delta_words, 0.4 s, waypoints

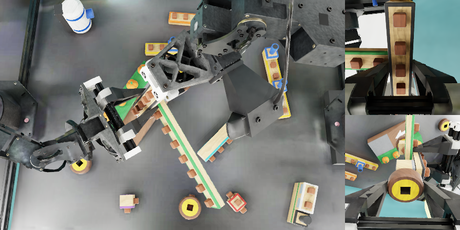R -11 445 174, -36 93 1, -78 -29 -55, 51. L -72 539 163, 78 33 53, -49 -20 85, 31. Camera 774, -4 97 25, 100 4 0

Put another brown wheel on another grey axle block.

R left 3 down 6 tipaway 1 close 41 L right 0 tipaway 0 close 31
